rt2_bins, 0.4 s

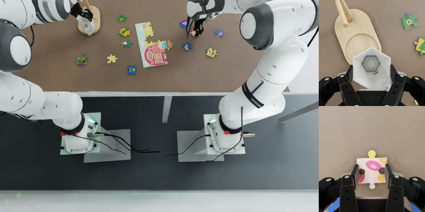R 550 -265 11, 0 0 -100, -100 -8 0, 45. L 542 371 116, 33 -9 -94, -27 -96 0, 75. Camera -250 -27 913, 33 -1 -94, 0 -100 1

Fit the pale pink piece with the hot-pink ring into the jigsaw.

0 128 128 135 128 128 128 143 142 137 125 128 128 133 67
